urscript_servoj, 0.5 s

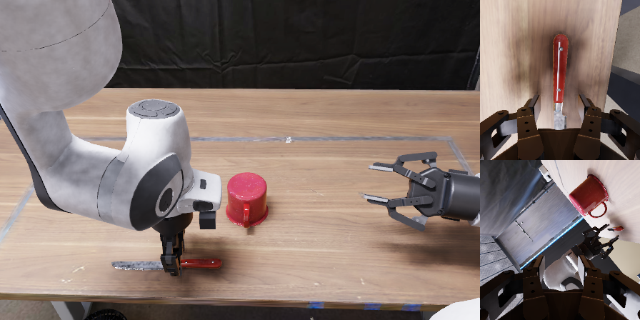R joints -20 26 -12 -137 74 80 -80, 421 -229 169, 24 97 0, -63 15 -76, 43. L joints -27 12 7 -157 -2 168 25, 366 127 28, -1 2 -100, -100 -4 1, 47. Camera -89 -8 651, 76 2 -65, 2 -100 -1
servoj([-0.3546, 0.4599, -0.2165, -2.3947, 1.2972, 1.3945, -1.4002]) # right
rq_move(127) # right
servoj([-0.4631, 0.2010, 0.1245, -2.7399, -0.0395, 2.9281, 0.4383]) # left
rq_move(114) # left

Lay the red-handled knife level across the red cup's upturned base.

servoj([-0.4259, 0.2179, 0.0858, -2.7405, -0.0806, 2.9571, 0.4944]) # left
rq_move(115) # left
